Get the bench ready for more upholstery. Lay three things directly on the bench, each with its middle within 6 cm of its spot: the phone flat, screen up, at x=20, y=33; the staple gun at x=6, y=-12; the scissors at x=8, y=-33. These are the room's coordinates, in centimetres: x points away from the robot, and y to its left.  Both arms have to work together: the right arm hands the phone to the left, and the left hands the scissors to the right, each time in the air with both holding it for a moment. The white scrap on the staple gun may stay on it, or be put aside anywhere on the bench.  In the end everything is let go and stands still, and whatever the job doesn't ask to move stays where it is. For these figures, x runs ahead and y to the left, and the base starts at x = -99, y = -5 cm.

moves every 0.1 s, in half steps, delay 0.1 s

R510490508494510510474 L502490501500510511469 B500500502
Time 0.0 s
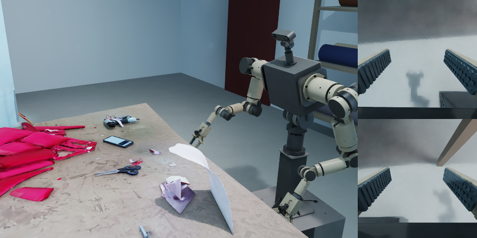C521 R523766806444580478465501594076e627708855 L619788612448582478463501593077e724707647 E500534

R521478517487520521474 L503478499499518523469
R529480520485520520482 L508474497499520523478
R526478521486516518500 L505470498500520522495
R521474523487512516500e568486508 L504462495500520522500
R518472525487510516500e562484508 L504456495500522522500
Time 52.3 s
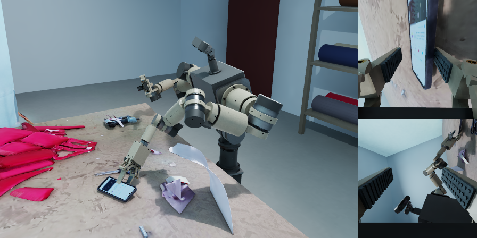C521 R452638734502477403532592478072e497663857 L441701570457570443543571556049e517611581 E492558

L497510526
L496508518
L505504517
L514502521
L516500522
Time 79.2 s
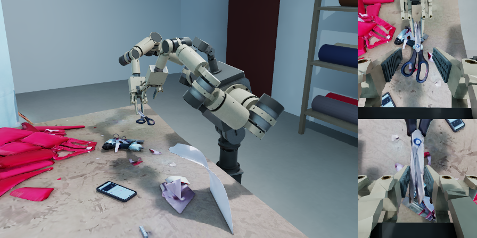C521 R451658675511586450408490462023e464578775 L464630653469582547592514536048e529590574 E492558

R485508511502506500490e497500505
R448528542504520501490e492500527
R407552585507536504490e489500555
R384572627509550504490e486502579
R384582658506558501490e488504598
R399588679504562499490e494510609
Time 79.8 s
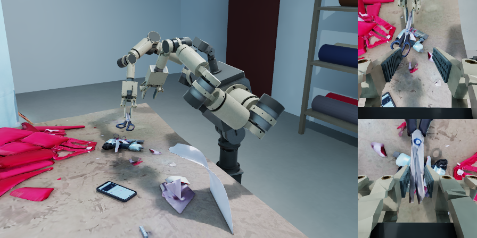C521 R429671697493589454401488492023e462578788 L464630653469582547592514536048e529590574 E492558

R431590686501562496490e501514613
R464584672495558493490e510518610
R494574648492552490490e516522601
R515560615488542489490e517522585
R523544578490532490490e515520564
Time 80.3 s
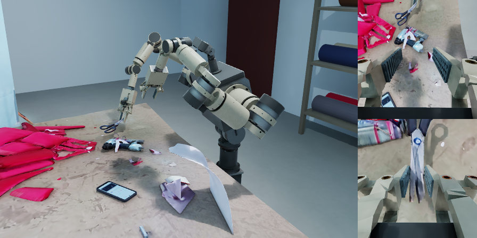C521 R417693742474588460411495545023e463583816 L464630653469582547592514536048e529590574 E492558

R516526542495518493490e509512535
R505508513498506498490e504504511
hold
hold
hold
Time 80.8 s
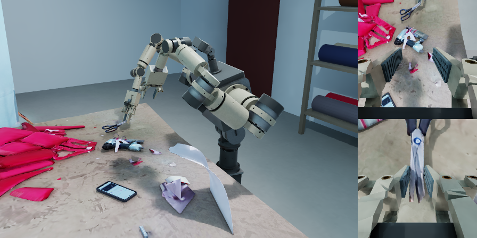C521 R420698751473588460417500556023e465585824 L464630653469582547592514536048e528590574 E492558

hold
R500514500
R500526500
R502528500
R502528500
R500528500498500500490
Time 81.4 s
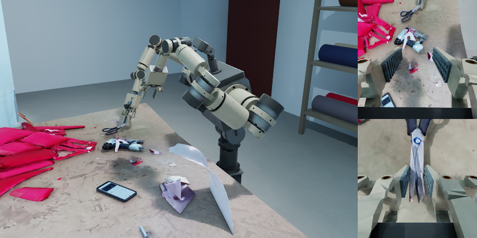C521 R419703751473588460417500556023e463588823 L464630653469582547592514536048e528590574 E492558

R500526500
R502514500500500500519
R502504500500500500519
R500500500500500500516
hold
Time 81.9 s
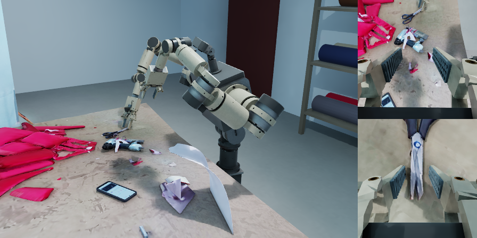C521 R419707751473587460417500556040e462590824 L464630653469582547592514536048e528590574 E492558

hold
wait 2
R502470500
R504438503
R501412506
R501396506
